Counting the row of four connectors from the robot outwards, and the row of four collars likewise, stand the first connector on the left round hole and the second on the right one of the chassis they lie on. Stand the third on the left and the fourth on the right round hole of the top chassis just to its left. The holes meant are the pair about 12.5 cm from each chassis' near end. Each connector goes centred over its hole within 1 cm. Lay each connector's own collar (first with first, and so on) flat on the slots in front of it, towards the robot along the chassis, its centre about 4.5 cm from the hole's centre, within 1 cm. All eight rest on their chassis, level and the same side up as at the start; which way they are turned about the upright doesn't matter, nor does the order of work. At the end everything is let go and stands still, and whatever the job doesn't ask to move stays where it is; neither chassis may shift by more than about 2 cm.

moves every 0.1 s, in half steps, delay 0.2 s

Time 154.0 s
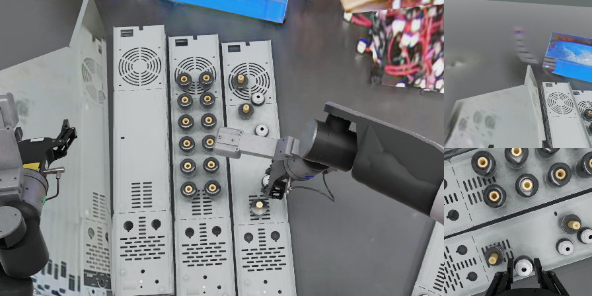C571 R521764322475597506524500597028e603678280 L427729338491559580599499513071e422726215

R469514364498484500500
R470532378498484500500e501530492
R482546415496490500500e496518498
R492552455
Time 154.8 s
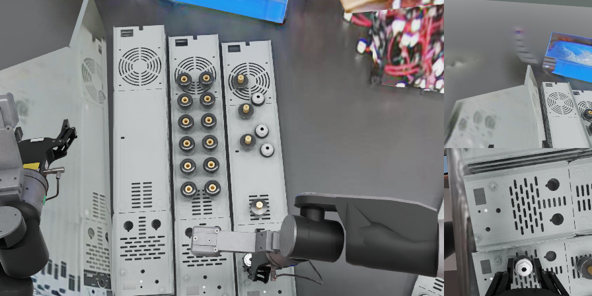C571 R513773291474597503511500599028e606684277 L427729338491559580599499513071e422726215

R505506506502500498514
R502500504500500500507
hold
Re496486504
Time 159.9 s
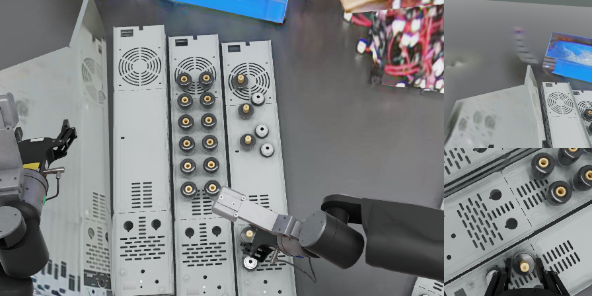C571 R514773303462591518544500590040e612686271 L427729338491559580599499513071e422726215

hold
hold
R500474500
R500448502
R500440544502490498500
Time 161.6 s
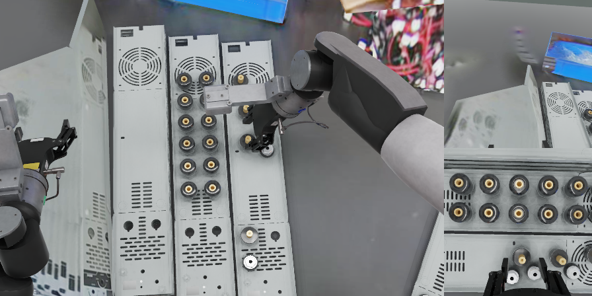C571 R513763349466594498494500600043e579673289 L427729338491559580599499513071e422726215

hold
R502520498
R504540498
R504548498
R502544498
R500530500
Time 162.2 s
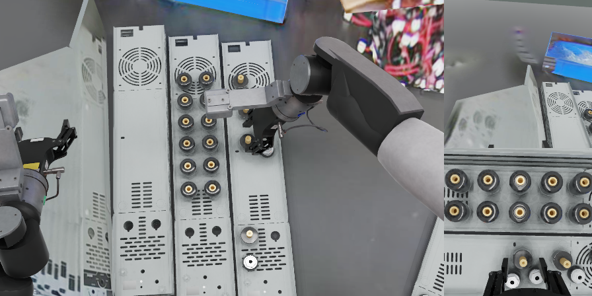C571 R514769349465594497494501600043e578675288 L427729338491559580599499513071e422726215

R500520500
R500510500
R500506500
R500504502502500500479
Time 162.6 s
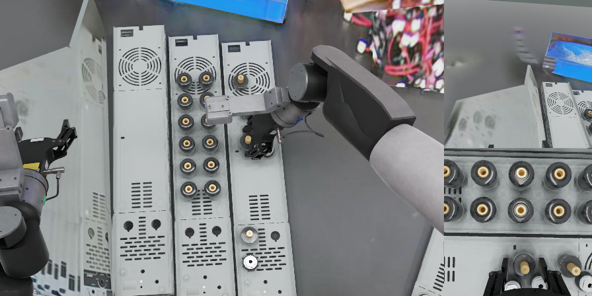C571 R514774348465594497494501600043e576678288 L427729338491559580599499513071e422726215

R502502502502500500479
R502500500500500500487
R504500502500500498492
R502500502500500498492
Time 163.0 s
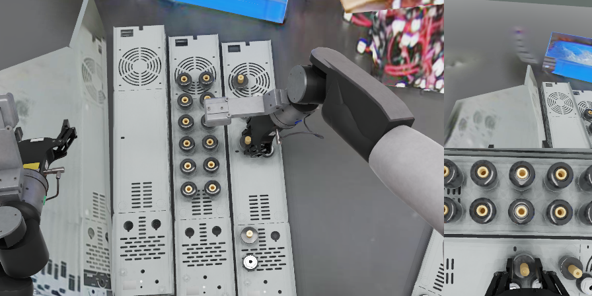C571 R513774348465594498494500600031e576679288 L427729338491559580599499513071e422726215

R500500500500500500492e506508497
Re506508497
hold
hold
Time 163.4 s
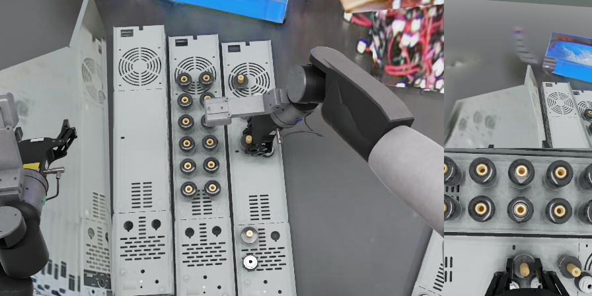C571 R514774349466594498494500600031e576679288 L427729338491559580599499513071e422726215

hold
hold
R502480498
R502458496
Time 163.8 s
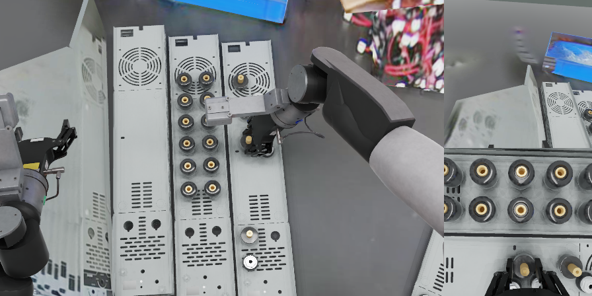C571 R514774349466594497494500600031e578678288 L427729338491559580599499513071e422726215

R511444465502504500490
R519444430502510500490
R530462397500512502490
R533476382500512502490
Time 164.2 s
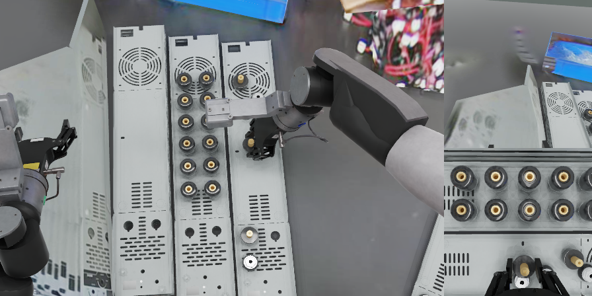C571 R516766340467594499498501600031e588674286 L427729338491559580599499513071e422726215

R534492372500512502490e611522439
R532498372500512502490e598536432
R524514389498510504490
R520522412498506502490
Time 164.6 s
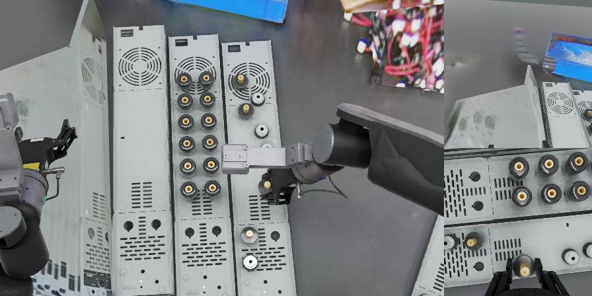C571 R523764316467594503508499600031e608674277 L427729338491559580599499513071e422726215

R515528444
R507532467
R503530490
R500524496
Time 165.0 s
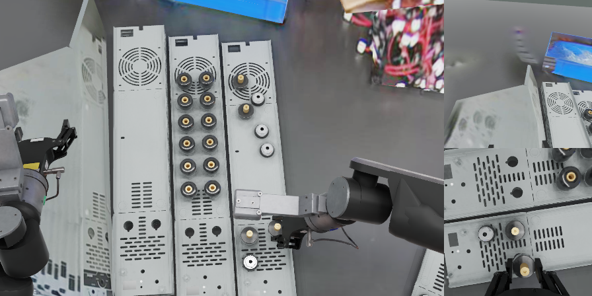C571 R526770304466594504511500599031e616679270 L427729338491559580599499513071e422726215

R498518502
R498514502
R498506502500500502514
R498500502500500502507
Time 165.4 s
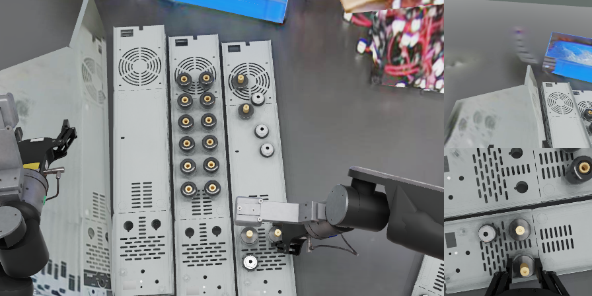C571 R526774303466594503511501599031e616681269 L427729338491559580599499513071e422726215

hold
hold
hold
R500498504
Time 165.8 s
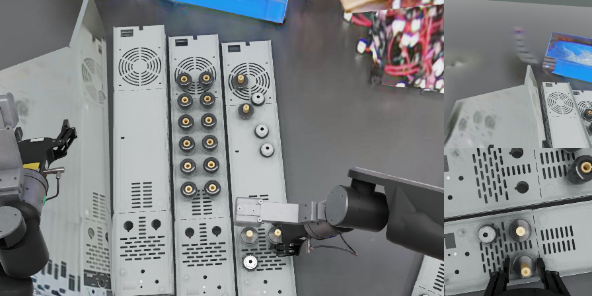C571 R526774303466594503511501599038e616681269 L427729338491559580599499513071e422726215

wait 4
R500474500
R500450500
R498448516502502500500
R497458530
R491474573500512496500
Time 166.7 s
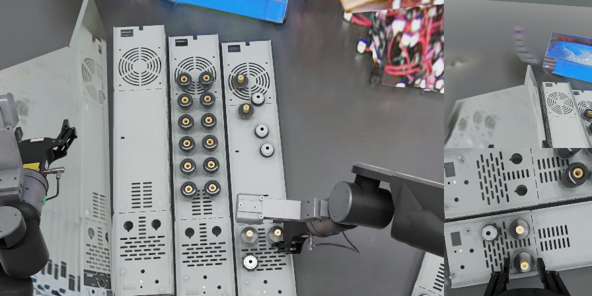C571 R526767304466594503512501599038e616679270 L427729338491559580599499513071e422726215

R485486614499522494500
R481492638499528494504
R480496645499534494500
R478500647499534494500
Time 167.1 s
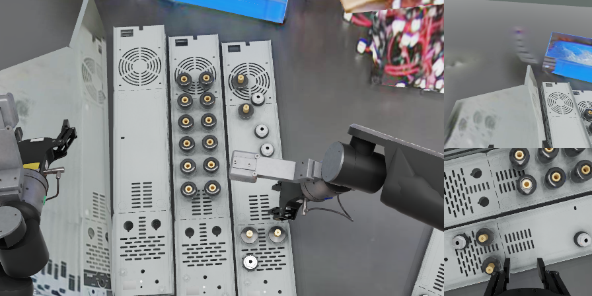C571 R524764324470595507525501597039e607677276 L427729338491559580599499513071e422726215

R477504641497534494500
R484506604497528494500
R485506572500522496500
R489504533500512498500
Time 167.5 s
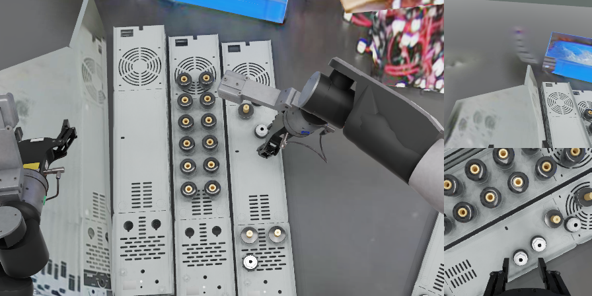C571 R521764352476596512547500588041e591678285 L427729338491559580599499513071e422726215

R495502507
R498502498
hold
R498502496
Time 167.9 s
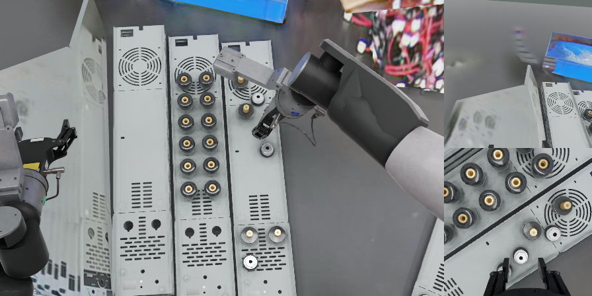C571 R520764356477596514552500585041e584679287 L427729338491559580599499513071e422726215

R498502496
hold
hold
hold
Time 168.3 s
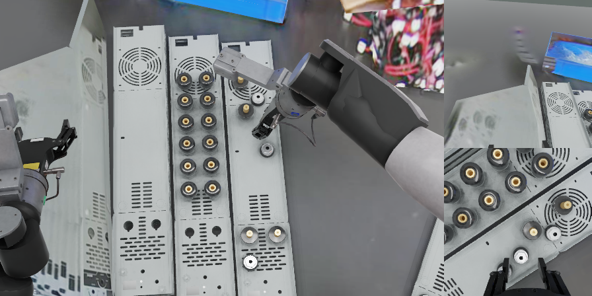C571 R520765356478596514552500585041e583680287 L427729338491559580599499513071e422726215

R498520498
R498538496
R500546496
R502544498
R502532500
R502520500
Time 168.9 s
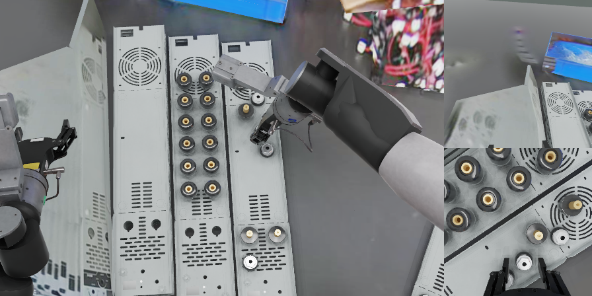C571 R520772355477596513552500585041e582683286 L427729338491559580599499513071e422726215

R502510502
R502506502
R500502502500500500482
R500502502500500500482
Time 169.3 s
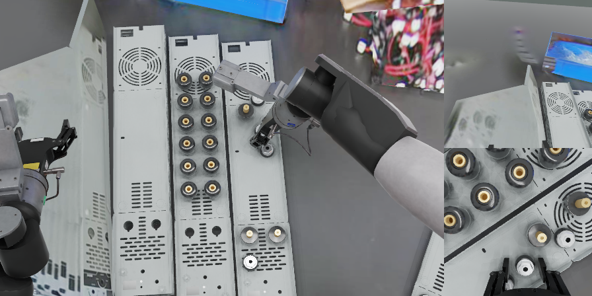C571 R520775355477597513552501585041e581684286 L427729338491559580599499513071e422726215

R500502500500500500488
R500502500500500500495
R500502500500500500495
R500502500500500500495
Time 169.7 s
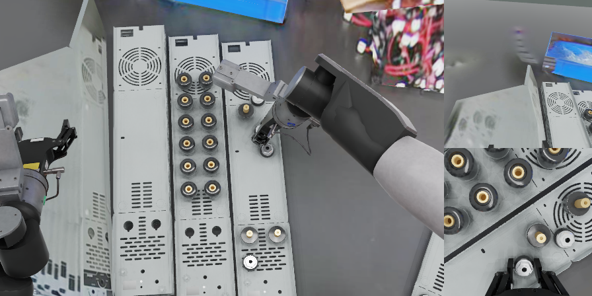C571 R520775356477597513552501585028e582684286 L427729338491559580599499513071e422726215

R502480498500500500505
R502456496
R502442462502494500500
R503440427502488500500
R495458390500482500500
R490472376500478502500
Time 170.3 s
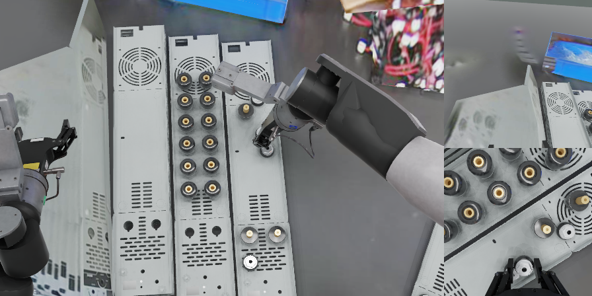C571 R520767347478597512548500588028e589682284 L427729338491559580599499513071e422726215

R477490364498474502500
R471498368498474500500
R450498372498474500500e508502495
R436498380500476500500e486504505
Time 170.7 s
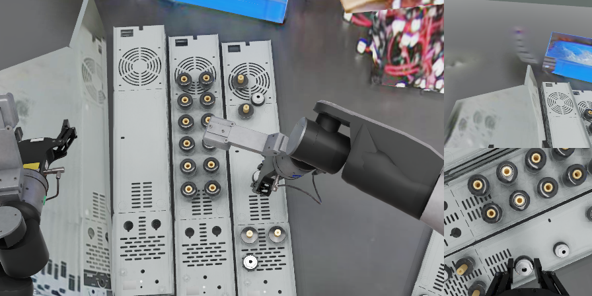C571 R516763321476597508532500595028e600683280 L427729338491559580599499513071e422726215

R418498397502476500500
R401502407498476500500
R403508431498482500500
R413512454498488500500
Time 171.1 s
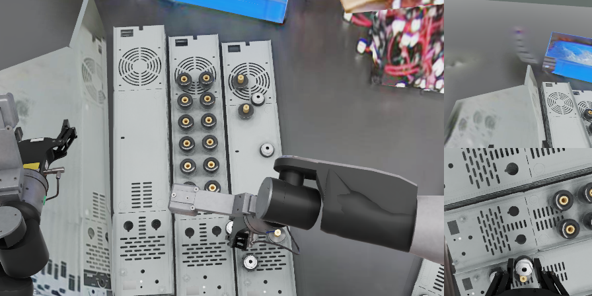C571 R500764300475597505517500599028e594686281 L427729338491559580599499513071e422726215

R441520475500494500500
R460524486e459492512
R483526494e475478512
R499522506
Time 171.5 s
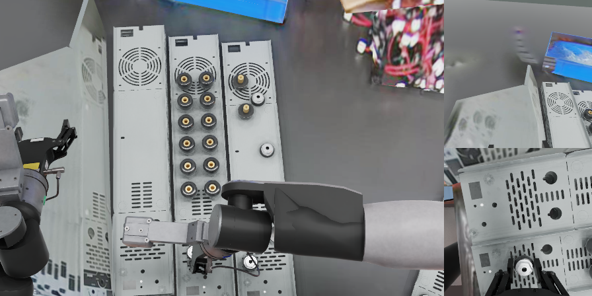C571 R486768292473596502512501599028e583690284 L427729338491559580599499513071e422726215

R505516506
R502512502e491474509
R500506502500500500514e489462513
R505498510504498498507
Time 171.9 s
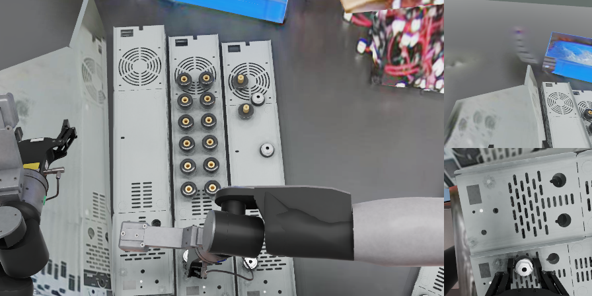C571 R485772291473596501512502599028e580687285 L427729338491559580599499513071e422726215

R503498508
R500498504
hold
R500498504
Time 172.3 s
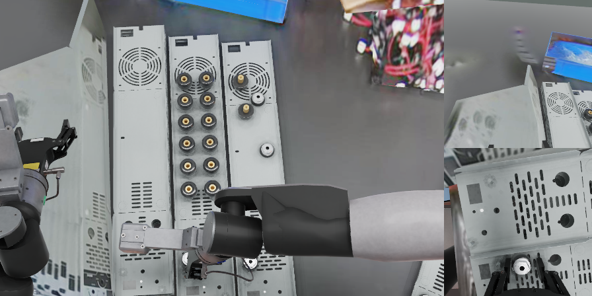C571 R486772292474597503511500599036e579683287 L427729338491559580599499513071e422726215

hold
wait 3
R502476504
R507452507
R533444549501502506500
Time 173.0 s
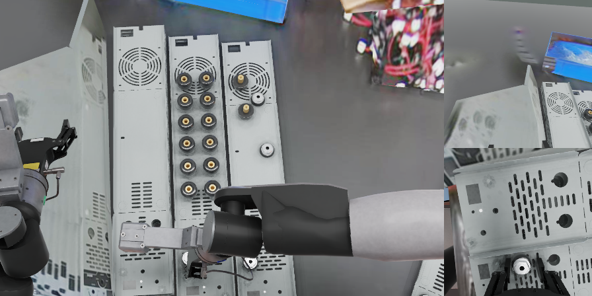C571 R486770293475597503511500599036e581681287 L427729338491559580599499513071e422726215

R559452587501504510500e560418500
R582470621505508512500e569424491
R591484632507508511500
R597498631503510514507
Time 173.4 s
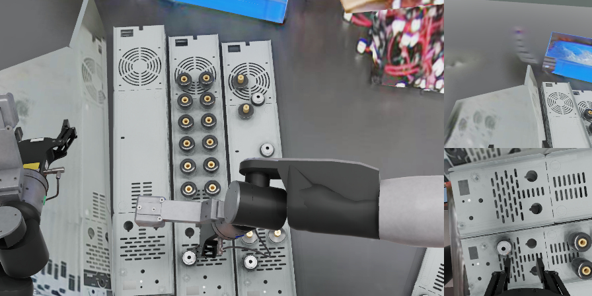C571 R494761306467594503511501599036e589672286 L427729338491559580599499513071e422726215

R595500630504510516507
R594508626503510514500e540516482
R590516620503510514500e525530488
R565522586501510514500
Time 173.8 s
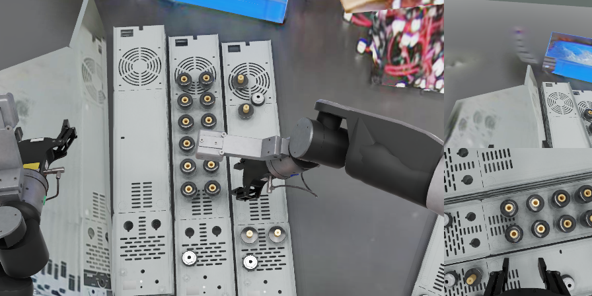C571 R512760332457590507515499599042e598668283 L427729338491559580599499513071e422726215

R548524558501508510500
R522516524
R511510507
hold
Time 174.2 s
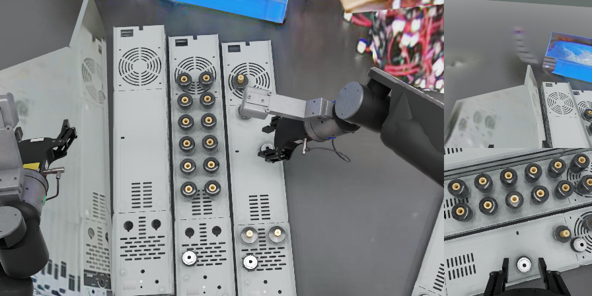C571 R522764346451587510520500598042e601672282 L427729338491559580599499513071e422726215

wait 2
R500522498
R500540498
R500548496
R500544496
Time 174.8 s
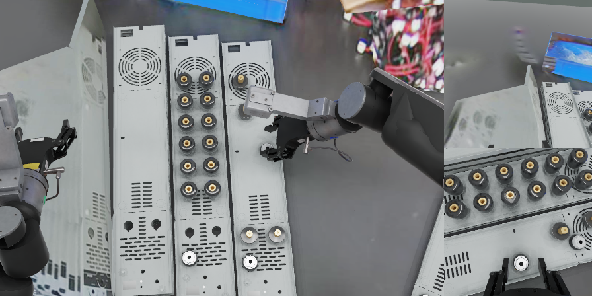C571 R522767346451586510520500598042e600674282 L427729338491559580599499513071e422726215

R500532498
R500522498
R500512500
R500506500
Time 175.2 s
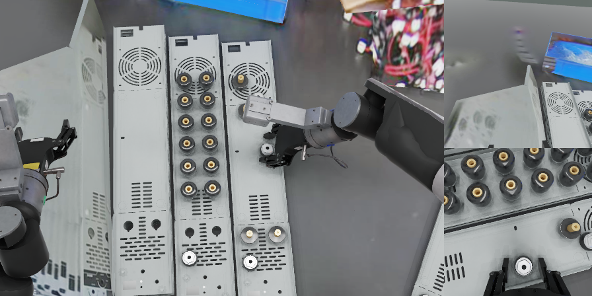C571 R522774345451586510520500598042e598678282 L427729338491559580599499513071e422726215

R500504500500500500481
R500502500500500500481
R500502498500500500488
R500502500500500500495
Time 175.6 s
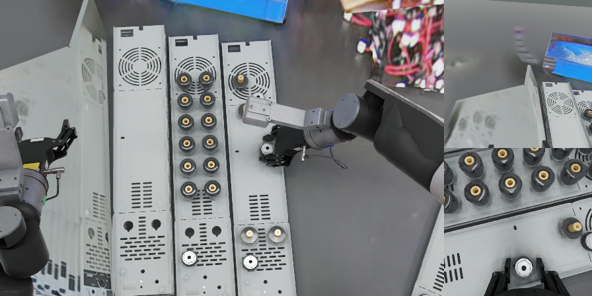C571 R522775345451586510520500598029e598678282 L427729338491559580599499513071e422726215

R502502500500500500495
R500502500500500500495
R500476496500500500505
R501450494
R504430457500498500500
R506426419502496500500
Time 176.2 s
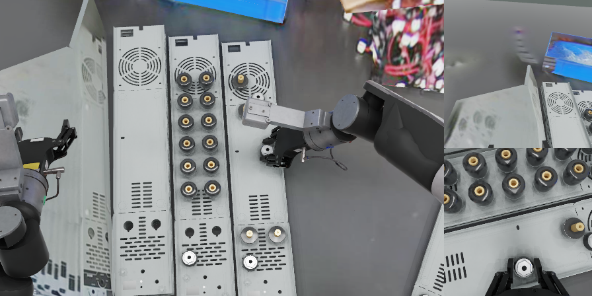C571 R522771344451587509520501598028e601676281 L427729338491559580599499513071e422726215

R507448381500492502500
R509470365500492502500e584498436
R512492352500492500500e578514430
R508500351498494502500
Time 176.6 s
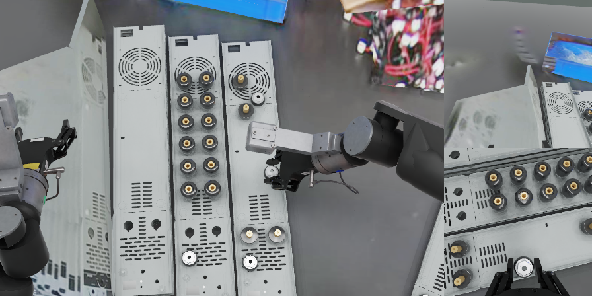C571 R524761323451587508515499599028e614670273 L427729338491559580599499513071e422726215

R509518367498494502500
R509532385
R505542427
R503548464
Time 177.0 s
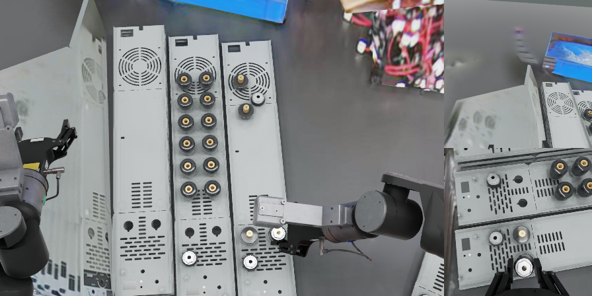C571 R525764296450587507512498599028e624673263 L427729338491559580599499513071e422726215

R503542490e498530496
R501532494e496526498
R498522498
R498516500
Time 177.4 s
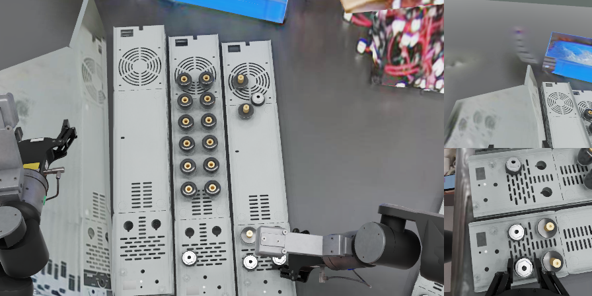C571 R526772292450587506511500599028e625677260 L427729338491559580599499513071e422726215

R500508502500500500514
R500502500498500500507
hold
hold
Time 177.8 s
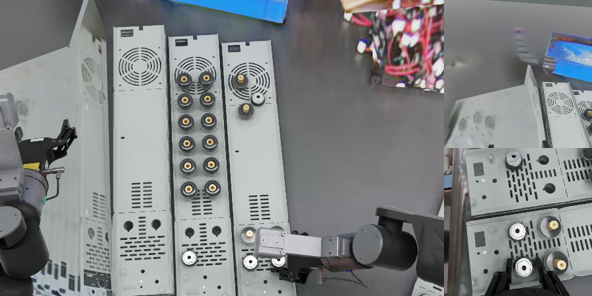C571 R526775292450587505511500599037e625679260 L427729338491559580599499513071e422726215

hold
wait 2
R500482502
R500464502
R498448516502506500500
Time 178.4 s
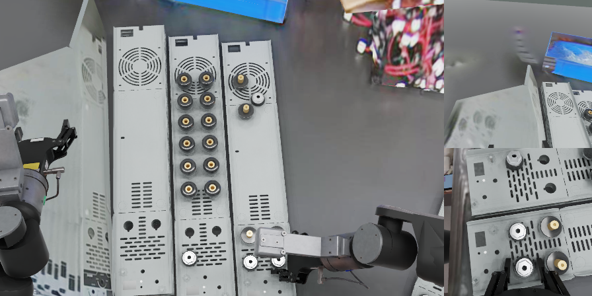C571 R526774291450586505511501599036e625678260 L427729338491559580599499513071e422726215

R497442528502510500500
R490450563504522502500
R485462594504532502500
R482480608504540502500
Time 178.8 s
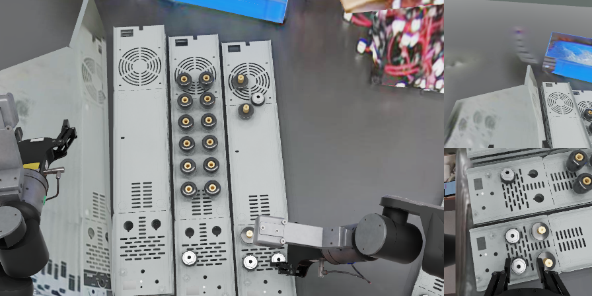C571 R524763298450586510520501598036e625677261 L427729338491559580599499513071e422726215

R478490611504546502500e468550523
R478500607502550502500e460564522
R474502603501552506500
R476504603502552504509
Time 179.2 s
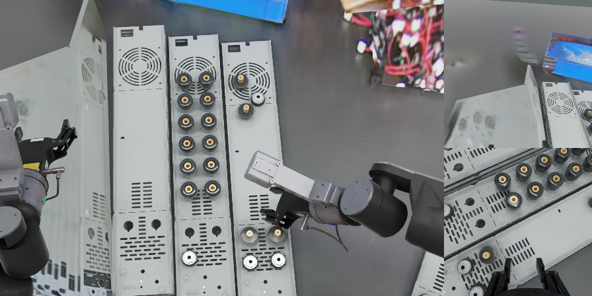C571 R521760322456585529552498585036e618683266 L427729338491559580599499513071e422726215

R478504605502554504509
R474506603500552504506
R474506607502550504500e410556529
R475508599502546504500e408550523
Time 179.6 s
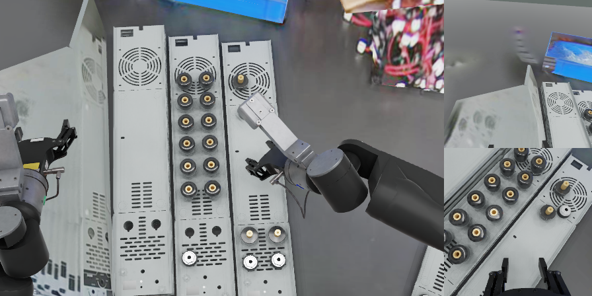C571 R518760344469584545582498558044e605694272 L427729338491559580599499513071e422726215

R474516583501544506500
R482516560500534504500
R486514540500528502500
R494508519500516500500
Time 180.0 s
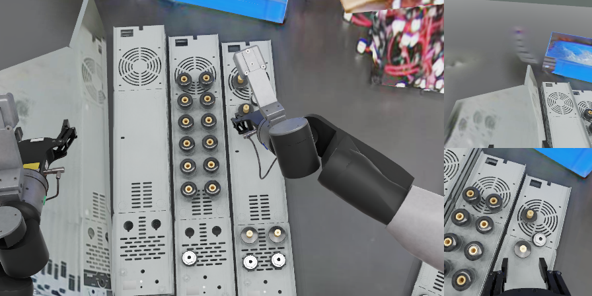C571 R514762362483582555595500530044e590701276 L427729338491559580599499513071e422726215

R494504501
hold
hold
hold
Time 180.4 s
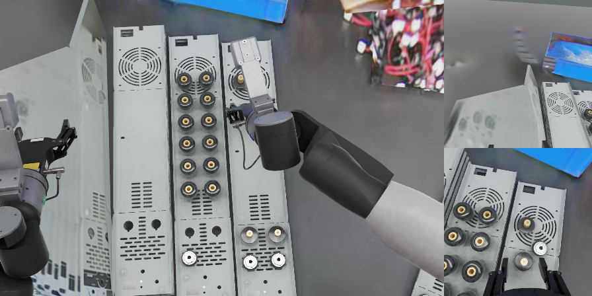C571 R513763365486582556597500524044e584702277 L427729338491559580599499513071e422726215

hold
R504520500
R504538500
R504546498
R500544496
R498530498
R498520498
